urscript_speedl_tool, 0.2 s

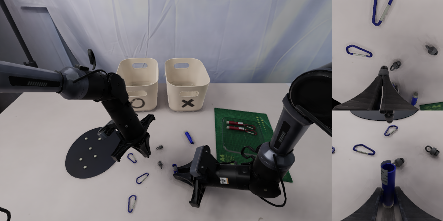R 40 469 229, -81 50 30, 35 1 94, 12. L -61 413 267, 33 93 -17, 50 -2 87, 2. Camera 493, 0 68 74, 100 0 0

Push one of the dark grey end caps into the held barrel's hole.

speedl(in_tool([0.000, 0.000, 0.000, 0.00, 0.00, 0.00]), a=5) # right
rq_move(255) # right
speedl(in_tool([-0.025, 0.000, -0.006, 0.21, -0.34, -0.51]), a=5) # left
rq_move(255) # left
